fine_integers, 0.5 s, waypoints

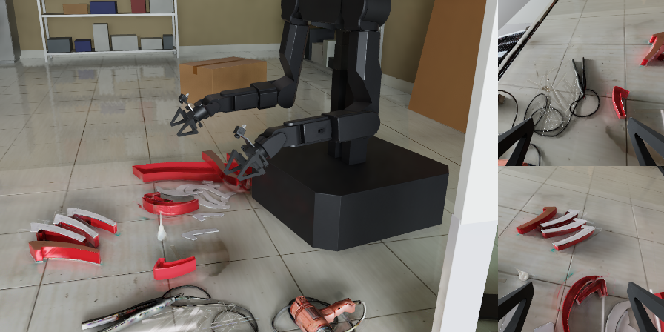R 608 -289 363, 85 -12 -52, -4 -99 15, 99. L 608 265 365, 85 8 -53, 0 -99 -16, 99. Base. Camera 1164 1524 892, -41 -85 -34, -90 43 0
60841,-28869,36292,26144,502,14478,9936,60765,26500,36503,-26278,1181,-14481,9927,0,0,0

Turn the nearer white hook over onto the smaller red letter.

60245,-29103,22484,26587,132,13623,9913,60694,26430,23696,-26356,1035,-14380,9909,-3,0,0
